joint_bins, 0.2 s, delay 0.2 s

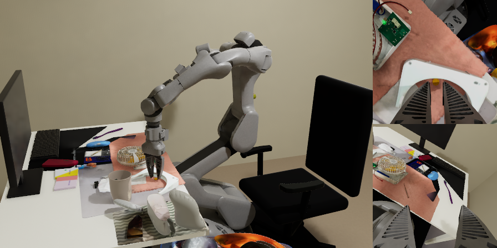R joints -138 -61 66 -168 113 -63 -55, 369 -263 227, 78 2 -63, 31 -88 36, 118. L joints -20 27 152 -55 -22 -36 -50, 582 301 29, 0 1 -100, -66 75 0, 29. Camera 962 1748 820, -32 -88 -34, -94 34 0

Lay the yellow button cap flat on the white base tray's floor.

128 128 128 128 128 128 128 252 128 128 128 127 128 128 129 64
